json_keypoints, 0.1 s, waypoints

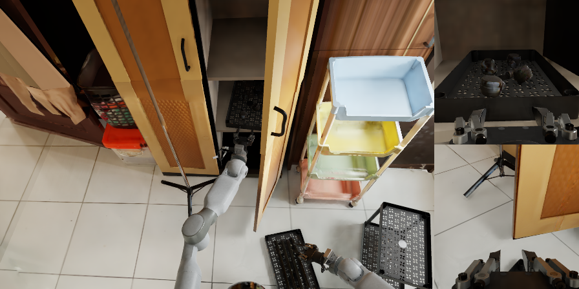R 400 -210 337, 45 65 -62, 82 -57 0, 28. L 950 24 541, 96 -12 -23, -13 -99 1, 62. Camera -6 -2 1839, 55 11 -83, 7 -99 -9
{"right": {"points": [346.0, -287.9, 410.6, 380.3, -196.6, 336.6, 419.8, -224.1, 336.7]}, "left": {"points": [833.8, 38.9, 568.6, 944.3, -16.8, 541.0, 954.7, 64.8, 540.4]}}

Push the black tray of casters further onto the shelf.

{"right": {"points": [347.1, -288.3, 412.0, 379.4, -196.7, 337.3, 420.4, -224.4, 337.4]}, "left": {"points": [835.1, 44.0, 568.0, 946.2, -10.8, 540.8, 956.0, 71.1, 540.6]}}
